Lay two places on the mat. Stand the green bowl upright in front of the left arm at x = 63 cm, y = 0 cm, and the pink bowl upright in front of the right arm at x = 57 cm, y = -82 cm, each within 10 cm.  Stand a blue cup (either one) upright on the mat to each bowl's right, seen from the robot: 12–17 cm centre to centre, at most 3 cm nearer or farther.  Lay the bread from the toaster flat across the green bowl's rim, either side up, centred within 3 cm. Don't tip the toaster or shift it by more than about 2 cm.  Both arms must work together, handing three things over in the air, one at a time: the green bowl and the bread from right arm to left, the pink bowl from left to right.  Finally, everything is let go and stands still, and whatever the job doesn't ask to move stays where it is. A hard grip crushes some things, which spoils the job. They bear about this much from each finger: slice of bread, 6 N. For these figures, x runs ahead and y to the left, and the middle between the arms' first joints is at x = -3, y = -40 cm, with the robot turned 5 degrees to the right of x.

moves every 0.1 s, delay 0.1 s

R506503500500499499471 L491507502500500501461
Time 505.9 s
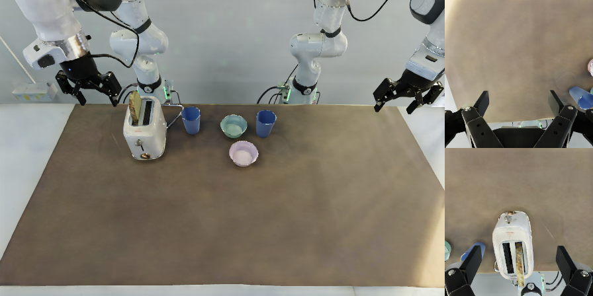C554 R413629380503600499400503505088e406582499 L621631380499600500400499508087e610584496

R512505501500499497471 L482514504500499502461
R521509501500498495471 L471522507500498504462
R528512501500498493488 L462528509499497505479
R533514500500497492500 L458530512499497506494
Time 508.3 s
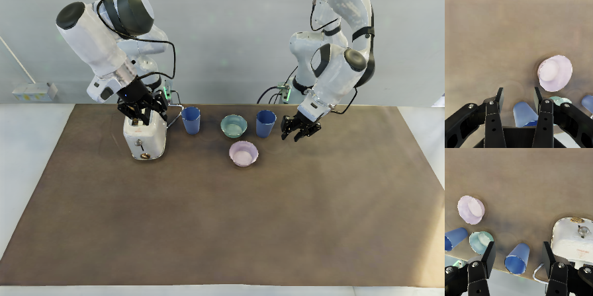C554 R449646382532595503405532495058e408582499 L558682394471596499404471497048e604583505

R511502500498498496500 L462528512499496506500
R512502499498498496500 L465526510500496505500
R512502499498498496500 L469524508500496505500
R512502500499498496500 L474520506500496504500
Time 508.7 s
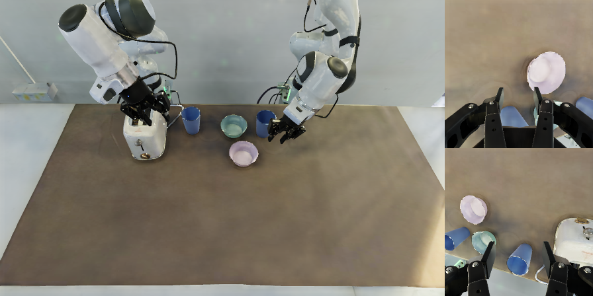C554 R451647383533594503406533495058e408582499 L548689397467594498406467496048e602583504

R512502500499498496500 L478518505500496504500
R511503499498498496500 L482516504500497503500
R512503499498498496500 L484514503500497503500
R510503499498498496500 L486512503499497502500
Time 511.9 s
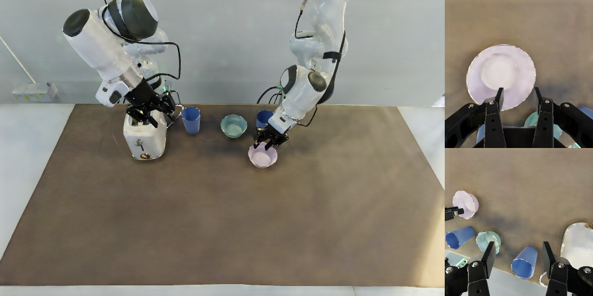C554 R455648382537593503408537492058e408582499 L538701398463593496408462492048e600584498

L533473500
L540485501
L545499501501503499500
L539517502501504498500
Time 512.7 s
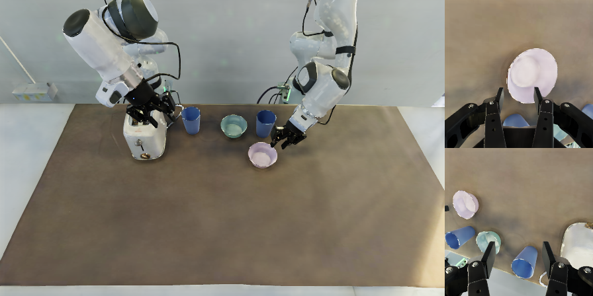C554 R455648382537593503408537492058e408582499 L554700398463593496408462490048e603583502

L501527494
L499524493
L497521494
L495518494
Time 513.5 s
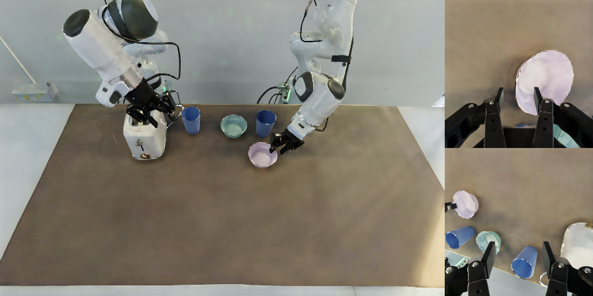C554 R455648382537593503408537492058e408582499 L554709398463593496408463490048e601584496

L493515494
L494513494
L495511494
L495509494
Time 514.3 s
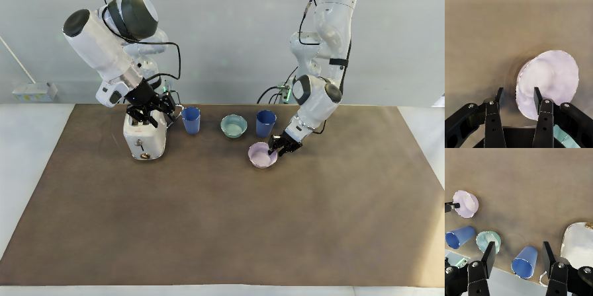C554 R455648382537593504408537492058e408582499 L553713397463593497408463492048e600585493

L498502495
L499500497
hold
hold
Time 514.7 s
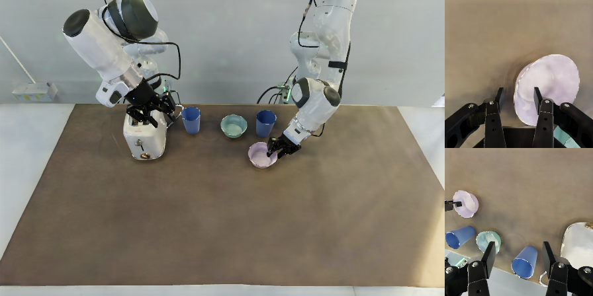C554 R455648382537593504408537492058e408582499 L552714396463593497408463492048e600586492

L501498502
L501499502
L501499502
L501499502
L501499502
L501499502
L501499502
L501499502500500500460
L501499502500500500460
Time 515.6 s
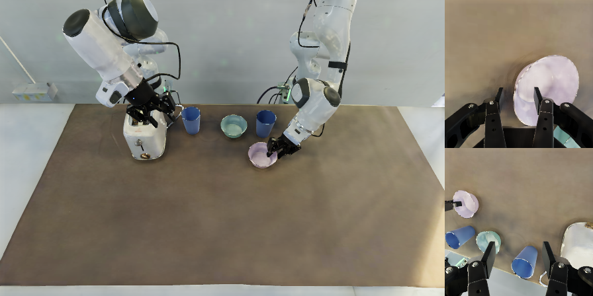C554 R455648382537593504408537492058e408582499 L552714396463593497408463492046e600586491

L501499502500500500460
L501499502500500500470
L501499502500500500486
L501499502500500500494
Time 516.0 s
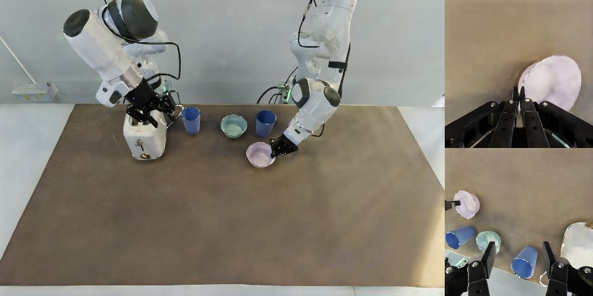C554 R455648382537593504408537492058e408582499 L552713396463593497408462492004e600586491

L502499502
L502500502
L502500502
L502500502
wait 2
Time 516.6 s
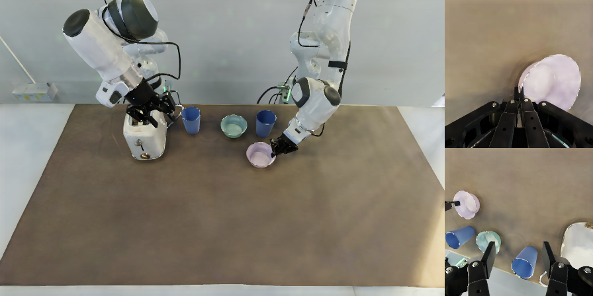C554 R455648382537593504408537492058e408582499 L552713396463593497408463492003e600586492

hold
R509504500 L500490500
R519507501 L500481499
R532512500 L498467498
R542515499 L496456496
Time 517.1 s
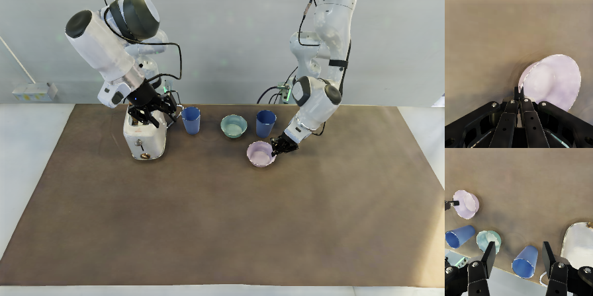C554 R458649383537593505408537491058e409582498 L552710397462592497408462493003e601585495

R548518498 L490452490
R550519498 L486453485
R549519498 L483461481
R548518498 L481469479501499497497
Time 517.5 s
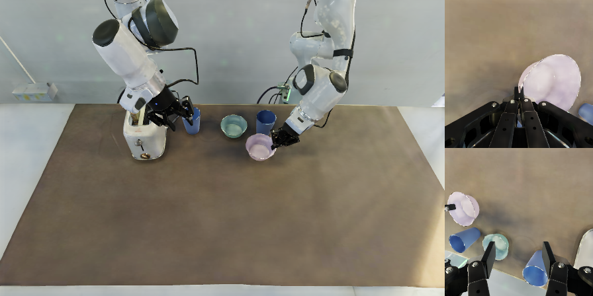C554 R470653383537593505408537491058e411583495 L549698396460592496409460493003e602584500

R547517497499503499500 L482477479501499497497
R547516497498503499500 L483482480502500497497
R548516496 L485487481502500497497
R548516497 L486490481502500497497
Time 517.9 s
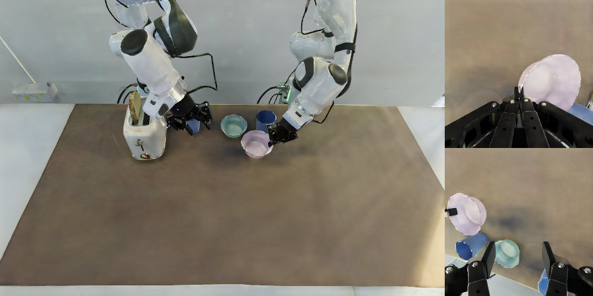C554 R485659383538593504408538492058e415585491 L544688392460592496409460493003e602584500

R548517497 L488494481501499497497
R548518496 L488497482501499497497
R545521495 L490499484502499497497
R543524495 L490499485502500496497
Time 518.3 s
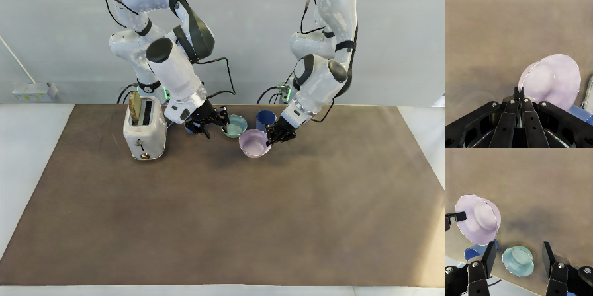C554 R497663384539592505408539492058e417586488 L542685390460591496409460493003e601584500

R536526495 L491499485502500496497
R531527495 L490498485501499496497
R523525496 L490498485501499497497
R518523496 L490499486501499497497
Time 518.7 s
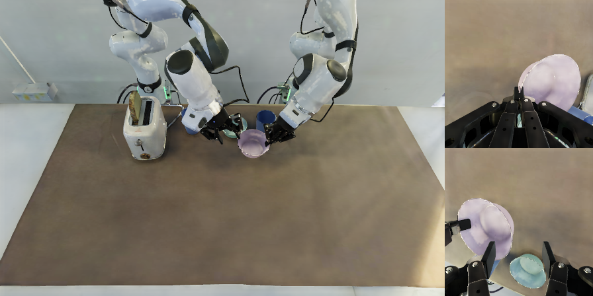C554 R508671384539592505408539492058e421589483 L540683389460592496409460493003e601584498

R514519497 L492501487502500497497
R512516497 L494503488502500496497
R510514498 L495504489502499496497
R509512499 L496505489501499496497
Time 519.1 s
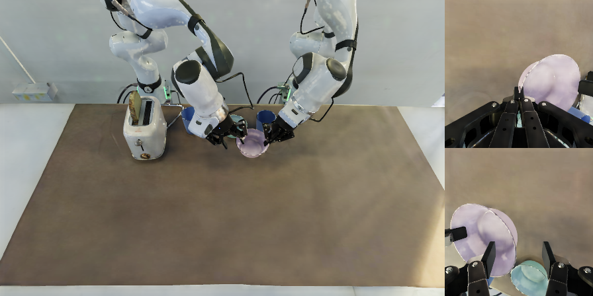C554 R511677383539592505408539492058e423591479 L539682388460592496409460493003e601584498

R508511499 L496505490501499497497
R507511499498501502500 L496505490501499497497
R507511500498501502500 L495505490
R507511500498501502500 L497504492
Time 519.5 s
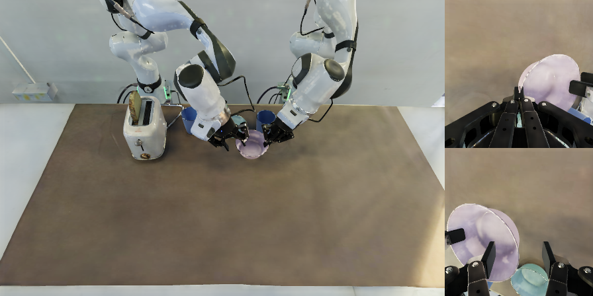C554 R512680383538592506408539492058e424592478 L538683386462592497408462492003e600585496

R508510499497501501500 L499502495
R508510499497501501500 L501500498
R506508499497501501500 L502498501
R505506500498501502500 L502497503
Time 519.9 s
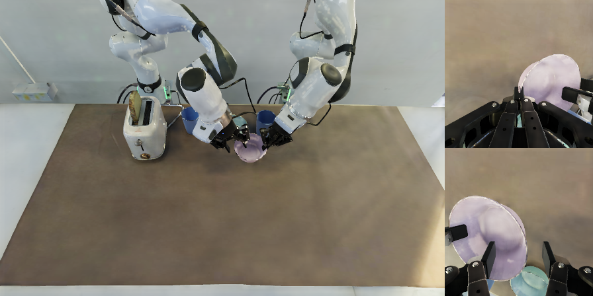C554 R514683383539592505408539492058e424592477 L538684384463593497408462492003e600585493

R504504500498501502500 L501498503
R503502500498501501500 L501498503
R503502500498501501500 L501498503
R503502500497501501500 L501498503
R503502500498501501500 L502498503
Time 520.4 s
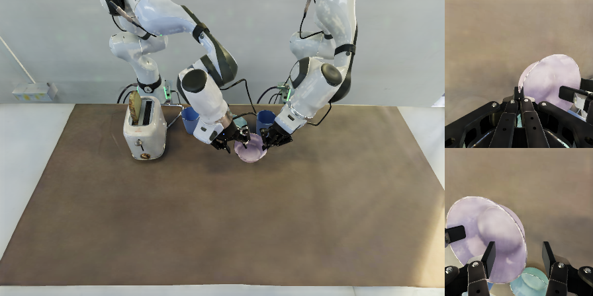C554 R514683383538592505408538492058e425593477 L538684384463593497408462492003e600585494

R502502501 L502498503
R500502501 L502499503
R498502500 L502500503
R498501500 L501502503
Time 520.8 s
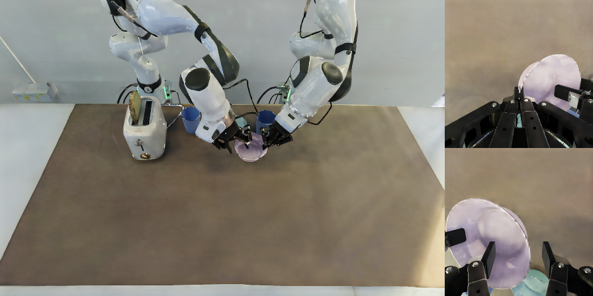C554 R515683383538593504408538492058e425593477 L538683385462593497408462492003e600585494

R498501500 L501502502
R498500500 L501502501
hold
R498499500
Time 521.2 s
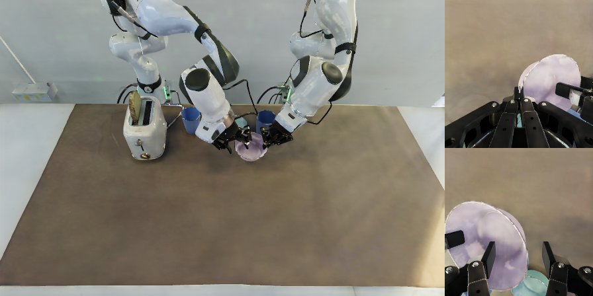C554 R515684383538593504408538492058e425593477 L538683386463593497408463492003e600585494

R498499500
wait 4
R499499501500500500460
R499499501500500500460
R499499501500500500460
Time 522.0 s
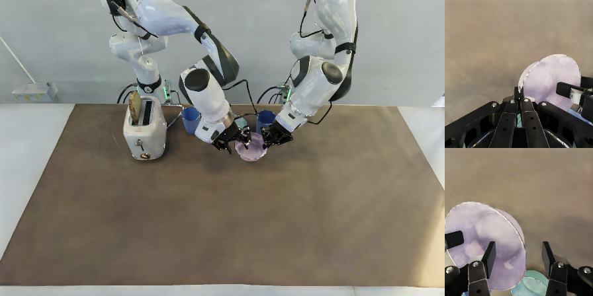C554 R515684383538593503408538492050e425593477 L538683385463593497408463492003e600585495

R499499501500500500460
R499499501500500500475
R500499501500500500482
R503497502 L498500501
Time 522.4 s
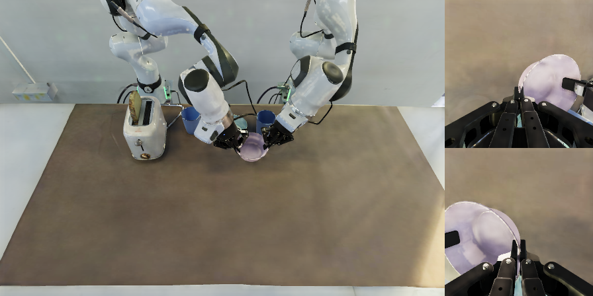C554 R514684383537593503408537492004e425593477 L539683385463593497408463492003e600585495

R503498502 L498501501
R503498502 L498501501
R503498502 L498501501
R503498502 L498501501
R503498502 L498501501
R503498502 L498501501
R503498502 L498500501
R503498502 L498500501
R503498502 L498500501
R503498502 L498500501
R503498502 L498500501
R503498501 L498500501
R503499501 L498500501
R503499501 L498500501
R503499501 L498500501
R503499501 L498500501
R502499501 L498500500
R502499501 L498500500
R502499501 L498500500
R502499501 L498500500500501500540
R502499501 L498499500500501500540
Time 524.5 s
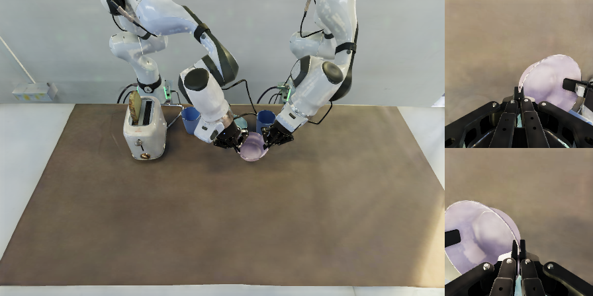C554 R514684383537593503408537492004e425592478 L539683385463593497408463492004e600585495

R502499501 L500494501500500500540
R499501498 L505488499500500500531
R484505492 L512479498500499500518
R471508488 L517470498500499500506
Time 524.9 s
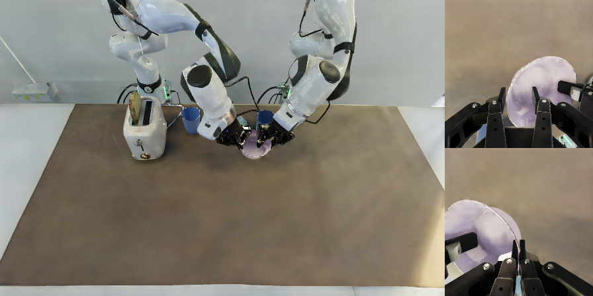C554 R516682385538593503408538492003e425592478 L537683386463593497408463493045e600585495

R458510485 L522465502
R449511486 L526464507
R444511488 L528472515501498497500
R443510490 L528481523501498494500
